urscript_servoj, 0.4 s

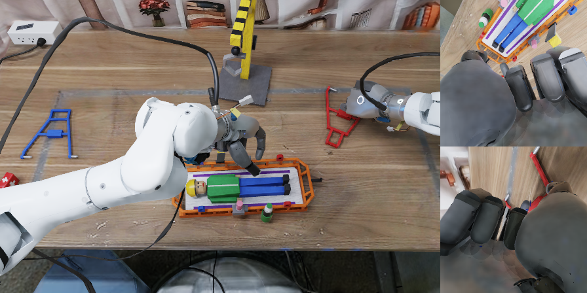R joints -21 -57 -42 -75 -95 34 -9, 645 -361 47, 48 -40 -78, -64 -76 0, 33, tips -36 -148 228, -32 -189 229, -10 -145 132, 11 -149 125, 27 -153 115. L joints 12 41 62 -139 40 59 -67, 403 -45 207, -30 -29 -91, 95 -12 -28, 30, tips -29 145 235, -28 183 235, -4 146 139, 19 148 135, 33 153 123. Camera 38 34 879, 52 -1 -86, -2 -100 0
servoj([-0.3706, -0.9968, -0.7293, -1.3100, -1.6622, 0.5982, -0.1623]) # right
rq_move(165) # right
set_thumb([-0.036, -0.148, 0.228]) # right
set_index([-0.032, -0.189, 0.229]) # right
set_middle([-0.010, -0.145, 0.132]) # right
set_ring([0.011, -0.149, 0.125]) # right
set_little([0.027, -0.153, 0.115]) # right
servoj([0.2171, 0.7150, 1.0842, -2.4340, 0.7000, 1.0355, -1.1734]) # left
rq_move(174) # left
set_thumb([-0.029, 0.145, 0.235]) # left
set_index([-0.028, 0.183, 0.235]) # left
set_middle([-0.004, 0.146, 0.139]) # left
set_ring([0.019, 0.148, 0.135]) # left
set_little([0.033, 0.153, 0.123]) # left

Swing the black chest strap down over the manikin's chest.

servoj([-0.3706, -0.9960, -0.7295, -1.3100, -1.6623, 0.5980, -0.1624]) # right
rq_move(167) # right
servoj([0.1213, 0.6934, 0.8834, -1.9807, 0.2319, 0.8957, -1.1737]) # left
rq_move(255) # left
set_thumb([-0.021, 0.160, 0.227]) # left
set_index([-0.023, 0.167, 0.227]) # left
